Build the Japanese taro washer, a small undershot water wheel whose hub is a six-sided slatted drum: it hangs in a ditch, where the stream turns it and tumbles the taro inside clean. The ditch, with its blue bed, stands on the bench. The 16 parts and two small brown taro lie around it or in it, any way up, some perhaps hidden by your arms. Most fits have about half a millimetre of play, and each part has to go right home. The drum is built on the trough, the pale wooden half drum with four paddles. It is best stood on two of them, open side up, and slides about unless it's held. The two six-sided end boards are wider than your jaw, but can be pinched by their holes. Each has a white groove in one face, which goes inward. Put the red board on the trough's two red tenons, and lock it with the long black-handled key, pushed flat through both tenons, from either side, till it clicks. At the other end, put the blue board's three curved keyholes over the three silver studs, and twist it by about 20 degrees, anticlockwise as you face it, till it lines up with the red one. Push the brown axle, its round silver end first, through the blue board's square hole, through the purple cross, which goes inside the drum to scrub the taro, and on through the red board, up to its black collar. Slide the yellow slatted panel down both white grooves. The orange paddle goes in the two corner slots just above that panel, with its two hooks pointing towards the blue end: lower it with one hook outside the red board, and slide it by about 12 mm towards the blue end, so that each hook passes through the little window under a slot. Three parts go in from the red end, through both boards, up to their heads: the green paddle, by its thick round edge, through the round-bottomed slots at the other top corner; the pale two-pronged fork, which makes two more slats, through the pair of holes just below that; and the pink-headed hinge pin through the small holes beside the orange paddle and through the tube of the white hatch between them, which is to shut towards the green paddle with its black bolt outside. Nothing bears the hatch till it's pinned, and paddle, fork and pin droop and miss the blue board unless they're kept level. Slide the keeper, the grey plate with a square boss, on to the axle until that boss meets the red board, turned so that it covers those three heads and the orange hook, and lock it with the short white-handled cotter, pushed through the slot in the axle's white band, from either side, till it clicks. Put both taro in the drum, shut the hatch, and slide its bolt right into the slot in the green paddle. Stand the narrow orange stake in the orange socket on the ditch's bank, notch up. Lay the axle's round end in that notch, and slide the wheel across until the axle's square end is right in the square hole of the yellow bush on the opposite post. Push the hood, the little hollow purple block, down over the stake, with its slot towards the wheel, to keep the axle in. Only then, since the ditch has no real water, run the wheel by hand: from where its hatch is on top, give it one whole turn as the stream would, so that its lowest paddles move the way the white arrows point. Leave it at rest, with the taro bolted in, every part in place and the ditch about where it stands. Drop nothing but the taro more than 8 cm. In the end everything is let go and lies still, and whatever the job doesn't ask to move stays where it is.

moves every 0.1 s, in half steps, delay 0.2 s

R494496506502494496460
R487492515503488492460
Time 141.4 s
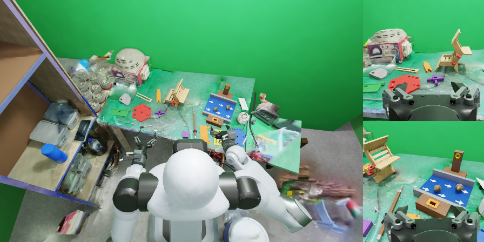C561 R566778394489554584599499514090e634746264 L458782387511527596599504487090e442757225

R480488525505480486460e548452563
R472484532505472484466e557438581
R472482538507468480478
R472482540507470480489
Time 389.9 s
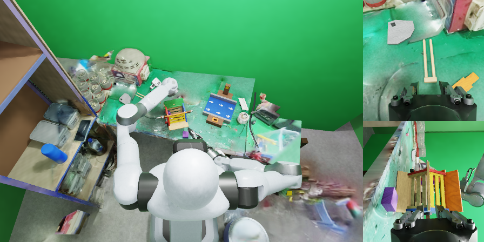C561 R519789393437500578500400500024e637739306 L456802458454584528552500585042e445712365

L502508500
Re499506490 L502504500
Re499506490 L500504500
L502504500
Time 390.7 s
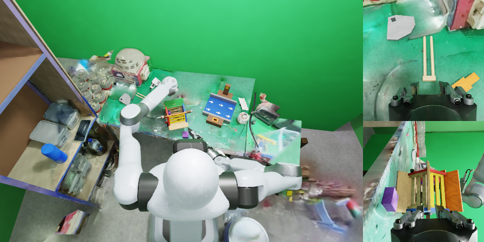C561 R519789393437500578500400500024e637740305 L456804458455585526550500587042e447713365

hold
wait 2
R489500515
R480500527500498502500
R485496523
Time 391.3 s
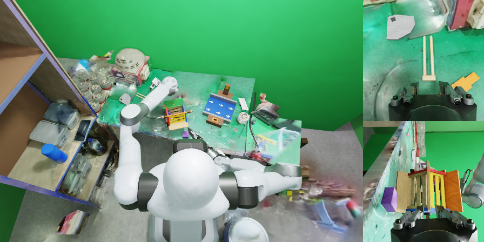C561 R519789393437501578500400501024e637740305 L456804458455585526550500587042e448713365

R493500520
R489500521
R487496521
R491498519
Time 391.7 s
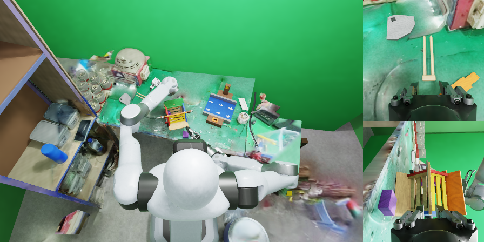C561 R515789398437500577501400501024e635743308 L456804458455585526550500587042e448713365

R493500514
R493498514e492512497
R493498514e492512497
R493500514
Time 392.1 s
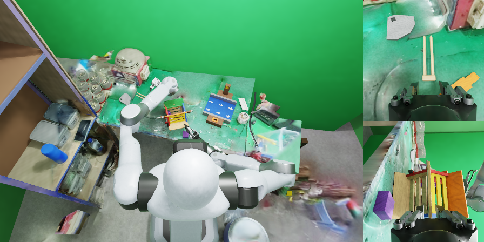C561 R513789401436500577501400500024e633745309 L456804458455585526550500587042e448713365

R497502508
R498498506500500500477
R502498504500500498477
R502498504500500500487
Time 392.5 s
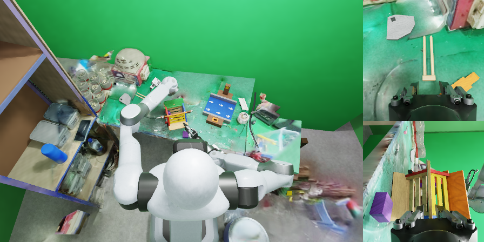C561 R512789402436500577501400501015e632746309 L456804458455585526550500587042e448713365

R502500502500500500495
R502500502500500500495
R502500502500500500495
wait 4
R508498503500494500495
R514496505500488500495
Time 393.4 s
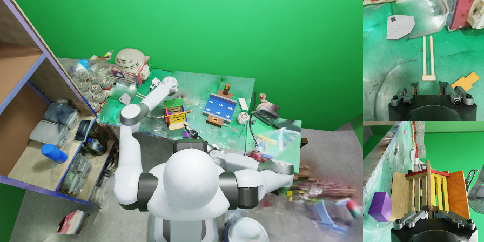C561 R512789402436500577501400501006e632745310 L456804458455585526550500587042e448713365

R517496509502486500495
R517496511502484500495
R519496511502482500495
R519496511502482500495
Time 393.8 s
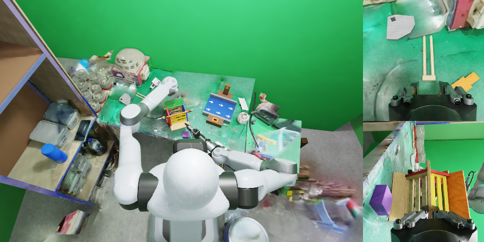C561 R514789403430500571501400501006e634742310 L456804458455585526550500587042e448713365

R517496513502484500495
R517496513502484500495
R517496513502482500495
R515496515502482500495
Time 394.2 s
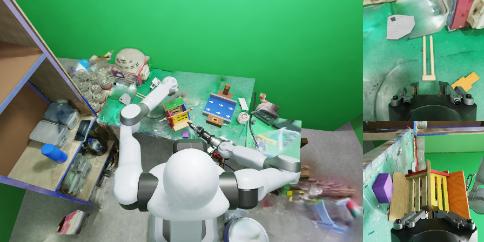C561 R519789405420500560501400501006e637737312 L456804458455585526550500587042e448713365

R515496515500484500495
R515496515500484500495
R513496515502482500495
R513498517502482500495
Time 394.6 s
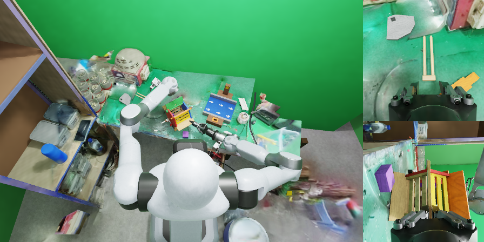C561 R522789407414500551500400501006e637735315 L456804458455585526550500587042e448713365

R511496517502484500495
R509496515502486500495
R505496514500490502495
R505498512500490502495
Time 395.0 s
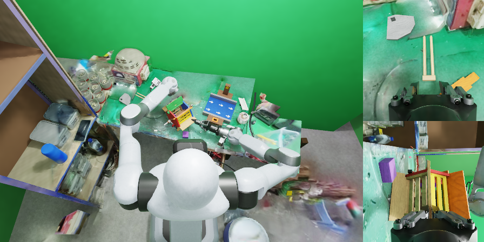C561 R525789410408501539499400501006e635734320 L456804458455585526550500587042e448713365

R505500510502490500495
R503500510502490500495
R503502510500490500495
R500500506
